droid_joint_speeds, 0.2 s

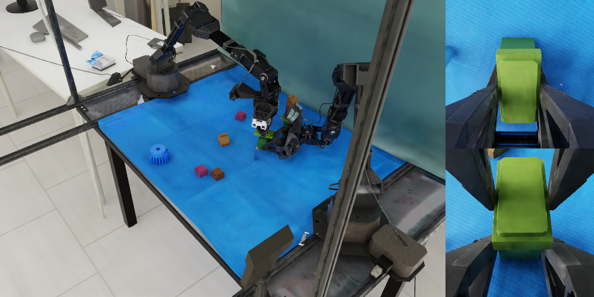R joints -35 27 44 -74 -59 21, 73 -61 18, -44 79 -43, 88 48 -1, 31. L joints 8 38 -22 0 75 158, 70 -52 70, -1 0 -100, 87 50 -1, 31. Camera -711 -804 891, 48 60 -64, 78 -63 0

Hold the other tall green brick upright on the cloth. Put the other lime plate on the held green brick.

[0.00, 0.01, 0.00, 0.01, 0.00, -0.01, 0.79, 0.00, 0.00, 0.00, 0.00, 0.00, 0.01, 0.79]
